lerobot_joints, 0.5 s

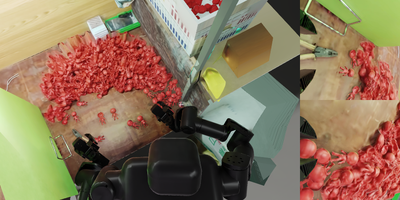R joints -34 -33 64 -122 -58 60 -43, 405 15 34, 64 34 -69, 68 -68 29, 36. L joints 62 22 23 -150 63 18 63, 208 452 84, 48 60 -64, 75 -66 -4, 66. Camera 66 59 1220, 31 0 -95, -4 -100 -1
{"right_j1.pos": -33.9, "right_j2.pos": -32.7, "right_j3.pos": 64.0, "right_j4.pos": -121.9, "right_j5.pos": -57.8, "right_j6.pos": 59.6, "right_j7.pos": -43.0, "right_grip.pos": 38, "left_j1.pos": 62.5, "left_j2.pos": 22.3, "left_j3.pos": 22.6, "left_j4.pos": -150.1, "left_j5.pos": 62.6, "left_j6.pos": 18.1, "left_j7.pos": 62.9, "left_grip.pos": 70}

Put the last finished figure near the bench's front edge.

{"right_j1.pos": -32.8, "right_j2.pos": -30.8, "right_j3.pos": 58.2, "right_j4.pos": -125.8, "right_j5.pos": -61.9, "right_j6.pos": 66.2, "right_j7.pos": -46.2, "right_grip.pos": 0, "left_j1.pos": 62.5, "left_j2.pos": 22.3, "left_j3.pos": 22.6, "left_j4.pos": -150.1, "left_j5.pos": 62.6, "left_j6.pos": 18.1, "left_j7.pos": 62.9, "left_grip.pos": 70}
